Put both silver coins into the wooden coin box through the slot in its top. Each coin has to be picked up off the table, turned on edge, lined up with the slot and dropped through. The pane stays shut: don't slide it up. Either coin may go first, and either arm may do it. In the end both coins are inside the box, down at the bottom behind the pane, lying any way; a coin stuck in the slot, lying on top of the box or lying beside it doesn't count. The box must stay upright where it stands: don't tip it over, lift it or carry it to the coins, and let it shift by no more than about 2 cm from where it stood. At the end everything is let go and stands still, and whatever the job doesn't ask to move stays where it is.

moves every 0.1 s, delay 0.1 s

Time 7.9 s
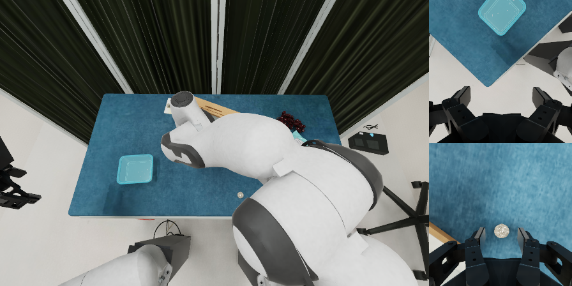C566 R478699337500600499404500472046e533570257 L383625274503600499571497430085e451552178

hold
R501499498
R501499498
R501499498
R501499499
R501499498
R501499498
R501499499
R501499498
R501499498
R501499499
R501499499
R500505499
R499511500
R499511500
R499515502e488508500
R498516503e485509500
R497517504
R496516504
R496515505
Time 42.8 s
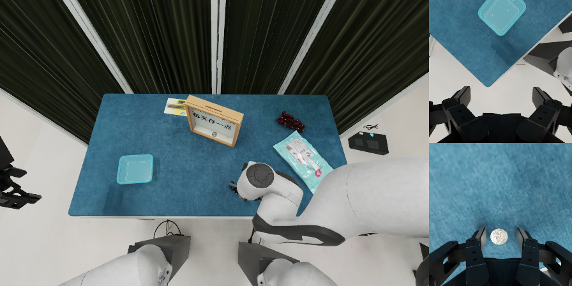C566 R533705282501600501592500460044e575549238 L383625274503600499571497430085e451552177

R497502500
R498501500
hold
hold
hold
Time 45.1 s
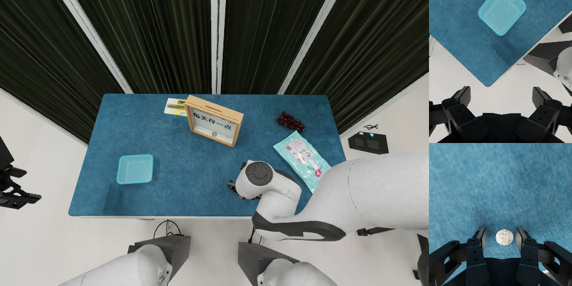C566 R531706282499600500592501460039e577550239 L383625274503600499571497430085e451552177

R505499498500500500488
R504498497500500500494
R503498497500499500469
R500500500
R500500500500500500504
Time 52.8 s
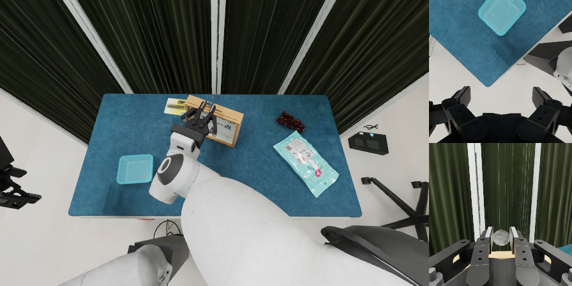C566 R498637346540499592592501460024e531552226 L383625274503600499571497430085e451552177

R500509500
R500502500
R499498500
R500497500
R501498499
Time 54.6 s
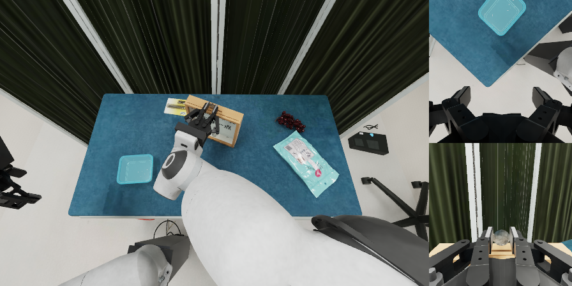C566 R500641349541502591591500459024e529554229 L383625274503600499571497430085e451552177

R498507507
R498505506
R498503506
R498502505
R498501505
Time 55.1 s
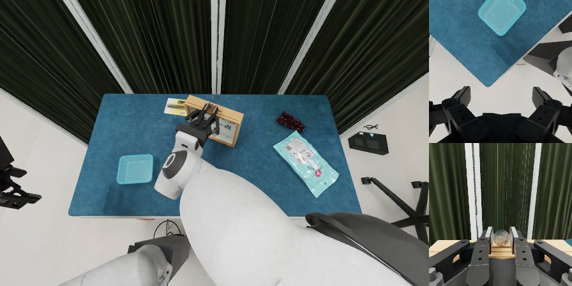C566 R500643350541502591591500459024e528555229 L383625274503600499571497430085e451552177

R498501505
R497501505
R497500504
R497500502
R498499500
R498499499
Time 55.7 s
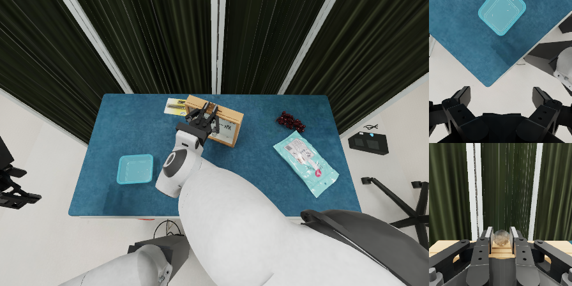C566 R500643351540500592592499460024e527556230 L383625274503600499571497430085e451552177

R499499499
hold
hold
hold
hold
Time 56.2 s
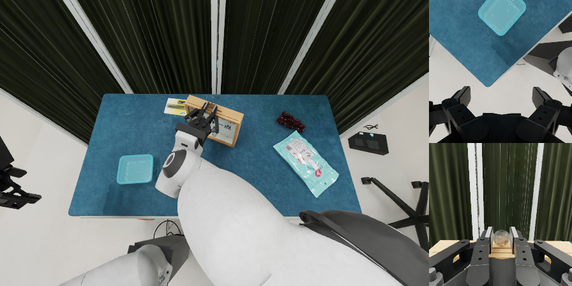C566 R500643351540500592592499460024e526556230 L383625274503600499571497430085e451552177

R501501499
R501502498
R501504498
R501505498
R501507498
R501507498
R501506498
R501504499
R500503499
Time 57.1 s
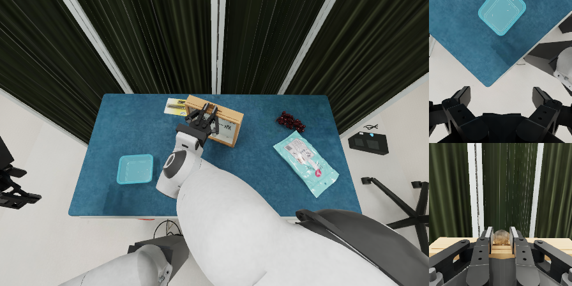C566 R500645351540500592592499460024e526556230 L383625274503600499571497430085e451552177

hold
hold
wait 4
R500500499500500500522
R500500499500500500522
R500500499500500500522
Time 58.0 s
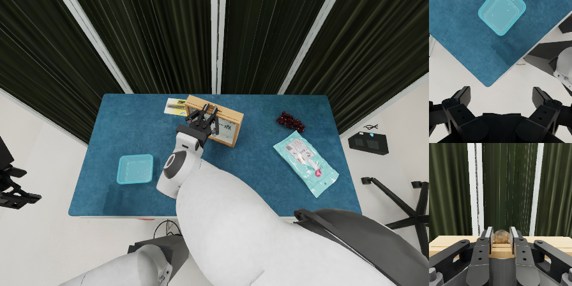C566 R500645351540500592592499460031e525556230 L383625274503600499571497430085e451552177

R500500499500500500515
R501500499500500500506
hold
hold
hold
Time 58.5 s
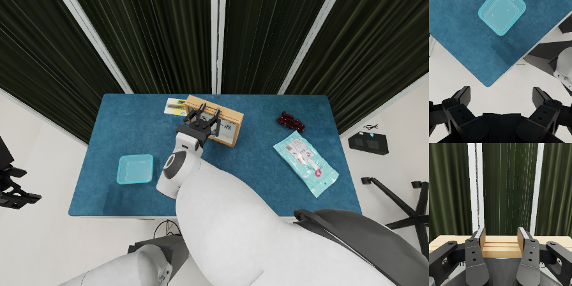C566 R500645351540500592592499460046e526556230 L383625274503600499571497430085e451552177

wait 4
R500493500
R500487500
R499476497
R498466495
R497463492
R497464488
R498472485
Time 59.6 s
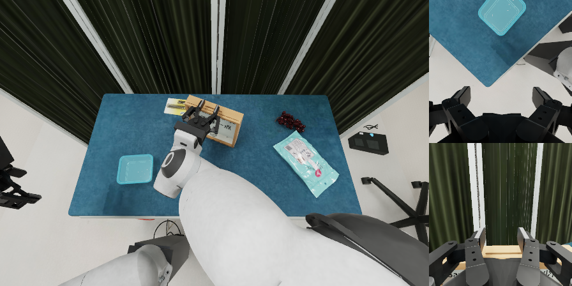C566 R498638351539500592592502461046e529554229 L383625274503600499571497430085e451552177

R499480484
R501487486
R502491488499501498500
R503493491499502498500
R504494493499502498500
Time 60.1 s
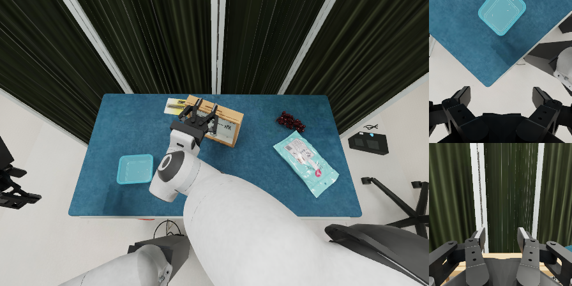C566 R497634348538499592592502462046e532552226 L383625274503600499571497430085e451552177

R504494494499502498500
R503494494499502498500
R503494494498502498500
R503495495
R503496496
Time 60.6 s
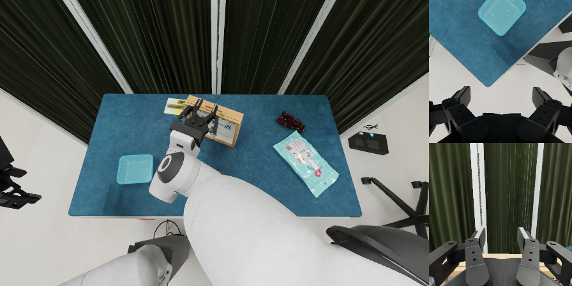C566 R497633347539499592592500461046e533551226 L383625274503600499571497430085e451552177

R502498497
R501500499
R501501500
hold
hold
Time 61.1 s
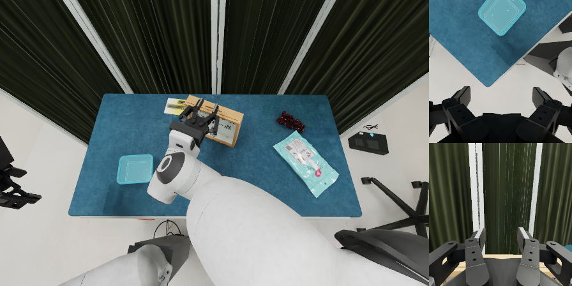C566 R498632346540500592592499460046e534550225 L383625274503600499571497430085e451552177

hold
hold
hold
hold
hold
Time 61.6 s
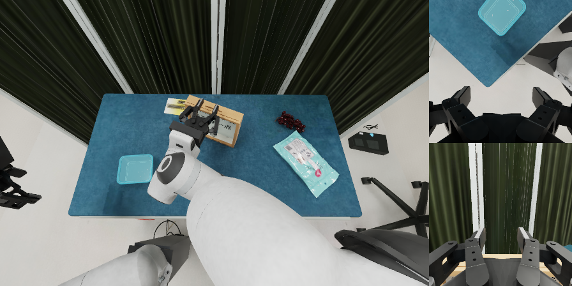C566 R498632346540500592592499460046e534550225 L383625274503600499571497430085e451552177

hold
hold
hold
hold
hold
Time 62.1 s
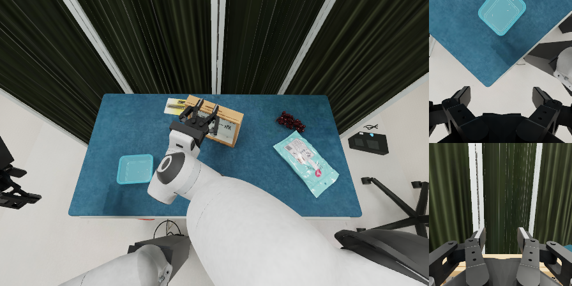C566 R498632346540500592592499460046e534550225 L383625274503600499571497430085e451552177

done
